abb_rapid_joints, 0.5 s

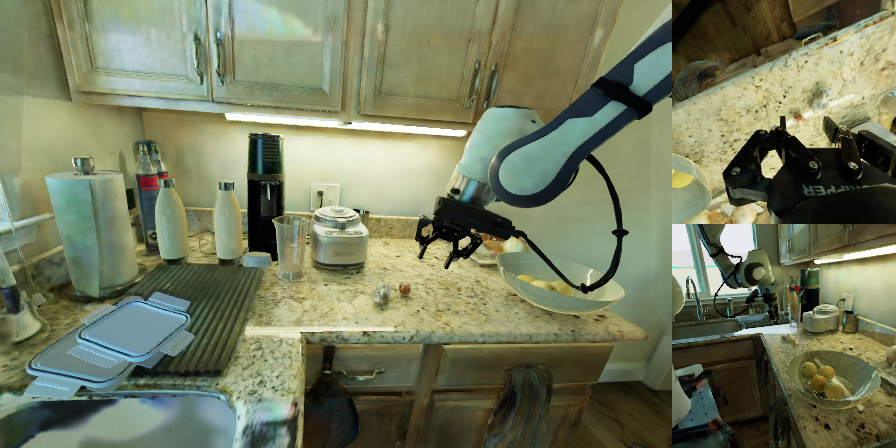R joints 63 11 -38 -136 6 161 62, 525 228 168, 26 4 -96, 63 75 21, 54. Camera 90 690 427, 87 -39 -31, -39 -92 7
MoveAbsJ [63.1,10.7,-38.0,-136.0,5.8,160.7,61.9], vmax, fine, tool0;
g_MoveTo 53.6;

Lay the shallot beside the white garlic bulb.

MoveAbsJ [63.5,10.9,-38.7,-135.2,3.4,159.8,64.8], vmax, fine, tool0;
g_MoveTo 53.5;
